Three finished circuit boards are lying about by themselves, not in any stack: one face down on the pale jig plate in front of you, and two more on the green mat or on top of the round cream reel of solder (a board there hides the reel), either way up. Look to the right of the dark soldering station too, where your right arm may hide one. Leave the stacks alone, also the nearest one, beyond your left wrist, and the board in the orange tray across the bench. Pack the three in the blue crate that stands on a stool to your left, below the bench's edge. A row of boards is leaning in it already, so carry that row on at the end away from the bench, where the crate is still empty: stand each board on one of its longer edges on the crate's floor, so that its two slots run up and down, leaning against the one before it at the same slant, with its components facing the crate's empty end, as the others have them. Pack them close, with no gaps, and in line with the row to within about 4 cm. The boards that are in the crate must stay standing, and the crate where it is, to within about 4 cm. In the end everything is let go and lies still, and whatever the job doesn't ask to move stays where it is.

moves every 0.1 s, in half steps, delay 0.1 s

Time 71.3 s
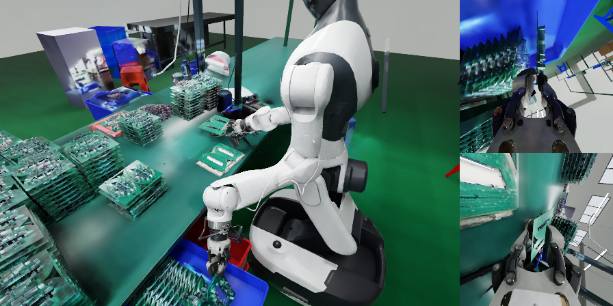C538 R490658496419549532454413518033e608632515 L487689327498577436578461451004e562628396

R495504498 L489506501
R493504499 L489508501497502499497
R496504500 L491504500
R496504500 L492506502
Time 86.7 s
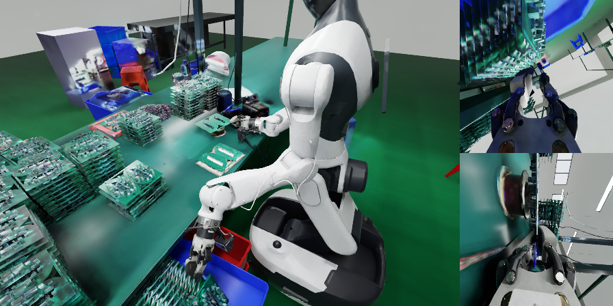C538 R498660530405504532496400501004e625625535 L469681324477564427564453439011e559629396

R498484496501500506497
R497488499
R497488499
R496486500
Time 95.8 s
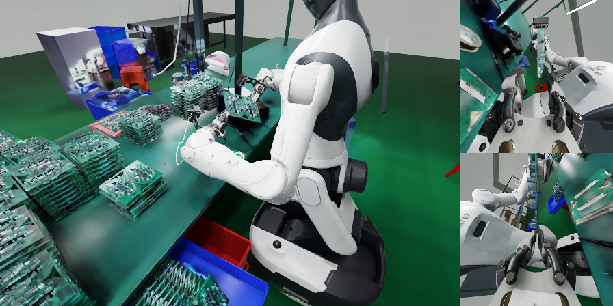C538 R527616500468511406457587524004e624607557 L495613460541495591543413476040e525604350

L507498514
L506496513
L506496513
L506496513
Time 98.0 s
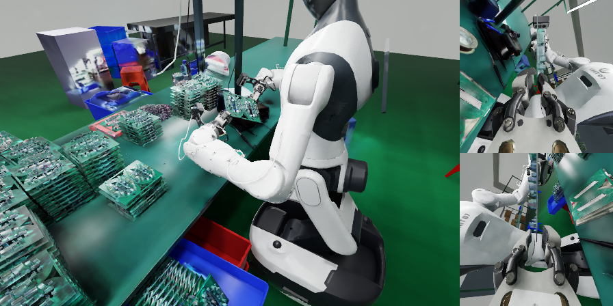C538 R527616500468510406457587524021e624607557 L497612465542496591543413476004e524605352

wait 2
R504498513
R509498527
R509496536
R507496537
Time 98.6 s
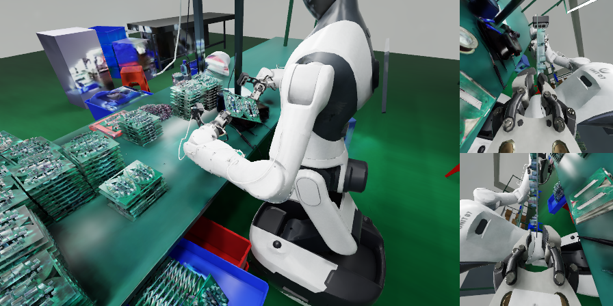C538 R528616502469510406457587524021e625606557 L497612465542496591543413476004e524605352

R492508538504506496500e502476517 L490492489507490492497
R475520539506514490500e497478517 L480486477515480481497
R463532534507518488500 L474490466516474474497
R460540527506520486500 L473492464516474474497
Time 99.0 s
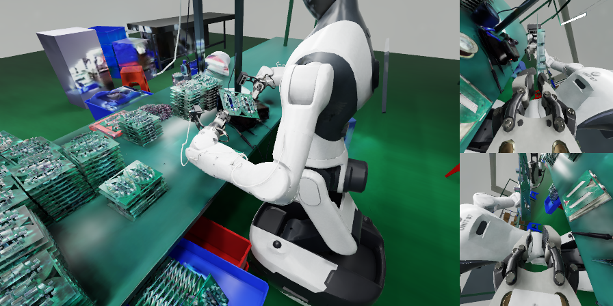C538 R526618509465513407461588527021e625603560 L495610463536488593540412474004e527606350

R461542515505520484500 L473492464516476474497
R465542506505520484500 L472490462514476475497
R470544493504518485505 L473490460515474477497
R475546481502518486505 L472490458515472477497e567512496
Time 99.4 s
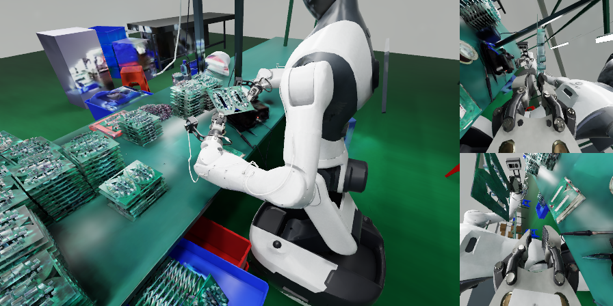C538 R518628513453523415478590537022e624604559 L488607455512471595527409468004e538606347

R482548469501518484500 L473492455515474477497e571514503
R488548461500518482500 L470490452517472476497
R491546451498520483500 L470492452517472476497
R493546445497520486500 L473494451515474477497
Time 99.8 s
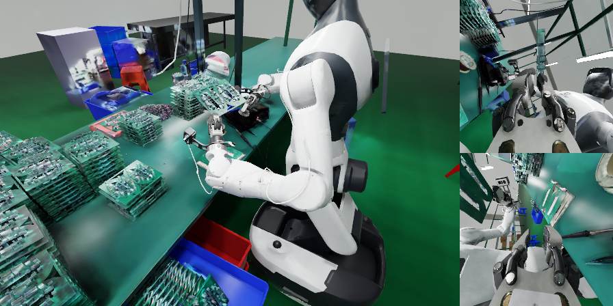C538 R513638508444530423494592540025e626606557 L482604446489459591519410462004e550607346

R501544439497518486500 L472494449515474477497
R503542438497520486500 L473494446515472477497e563500509
R505540437496520487500 L475498445515472477497e567502514
R508540436496520487500 L474498444516472479497
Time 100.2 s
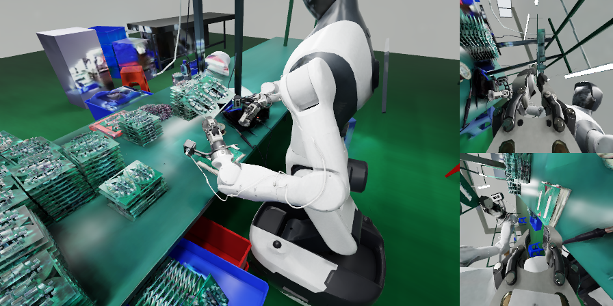C538 R512647497436535432510592538025e629610553 L476603436465453581512412454004e561607347

R509538437496520487500 L475500441514472479497
R509534437494520487500 L477500440514472479497
R511532441495522489500e521534452 L481504438515472477497
R511532441496522488500e523534446 L481504438515472477497
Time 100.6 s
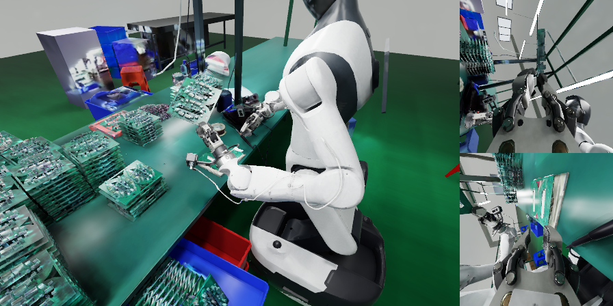C538 R513655486429540442523591534025e631616546 L470602424442452566509416446004e572606349

R512530443495522489500 L484508436514472479497
R514528446495522489500 L486508436515472481497e553494525
R516530447495522489500 L488510435514472479497e552494528
R515528450496522491500 L487510433514472479497
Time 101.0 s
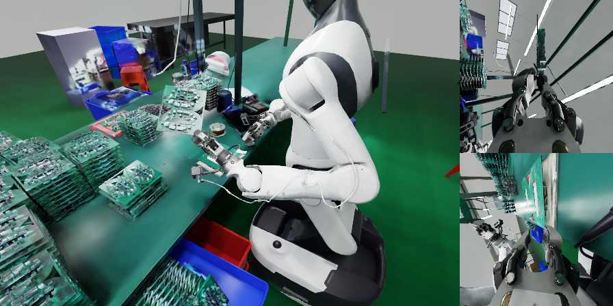C538 R515661476424544453535590527025e635622536 L466604411424455546509421439004e582604353

R511516468496514496500 L491512433514472479497
R505504487 L493514432515472481497
L496516433515472481497
L498518432515470481497
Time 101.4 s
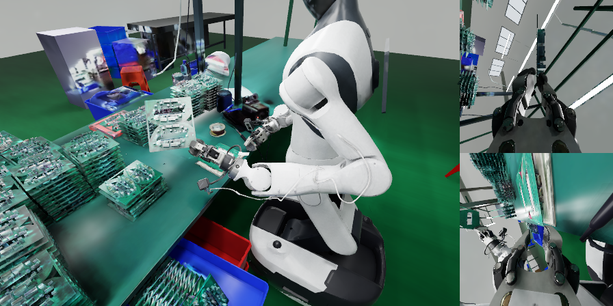C538 R517664470421545458540589522025e637624530 L464607397410463525511428432004e590602358

L500520433515470481497
L502520432515470481497
L505520433515472481497
L507522434515472481497
